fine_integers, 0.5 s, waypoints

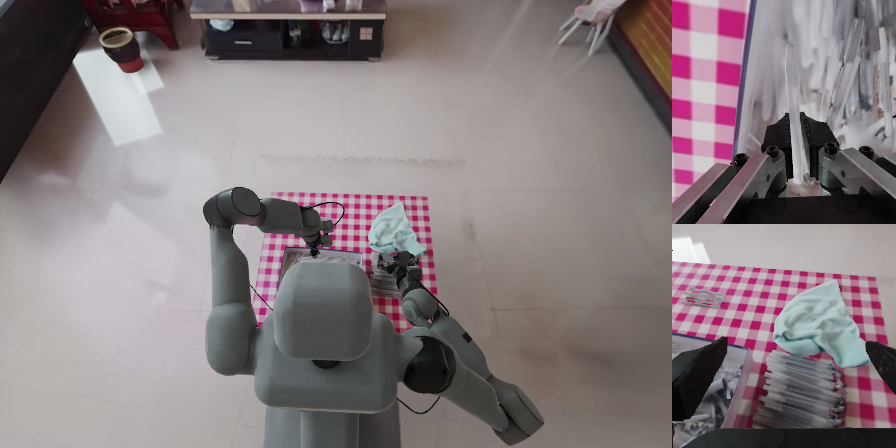R 420 -205 270, 80 13 -58, 15 -99 -2, 100. L 476 99 92, 0 0 -100, -97 -24 0, 8. Camera -134 -32 1446, 49 3 -87, 5 -100 -1
41987,-20537,27026,-27138,-1851,-13977,10040,47618,9881,9155,24704,-19407,26,799

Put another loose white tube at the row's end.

41987,-20537,27026,-27138,-1851,-13977,10040,66537,10080,7035,23057,-23769,5275,0
